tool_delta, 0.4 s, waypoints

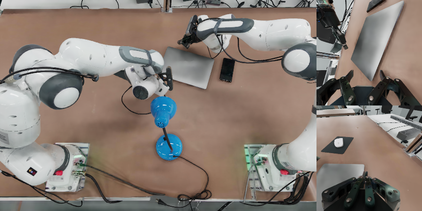R 116 973 729, -65 73 21, 31 -1 95, 0. L 10 994 537, 28 69 66, 15 65 -74, 85. Camera 1036, -2 95 32, 100 2 0

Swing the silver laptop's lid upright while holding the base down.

R475504523500498500500 L506503515502503498499
